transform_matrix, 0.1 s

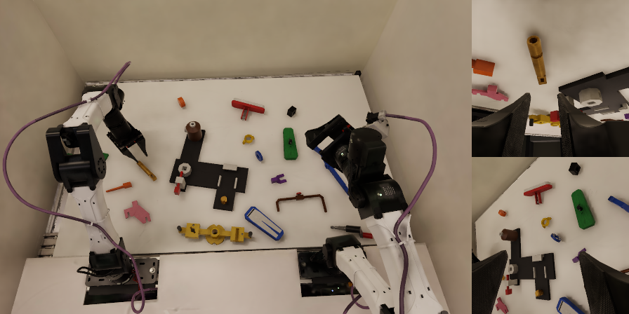R 261 -259 277, 91 5 -41, -24 -75 -62, 82. L 362 288 72, -12 -14 -98, 64 -77 3, 32. Camera -169 -24 945, 51 -1 -86, -4 -100 -1
right matrix: 0.338 -0.237 0.911 0.261 -0.661 -0.749 0.050 -0.259 0.670 -0.619 -0.409 0.277; gripper: 0.082
left matrix: 0.758 0.641 -0.121 0.362 0.627 -0.767 -0.138 0.288 -0.181 0.029 -0.983 0.072; gripper: 0.032

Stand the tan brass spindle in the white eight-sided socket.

left matrix: 0.699 0.686 -0.203 0.357 0.667 -0.727 -0.163 0.297 -0.259 -0.021 -0.966 0.062
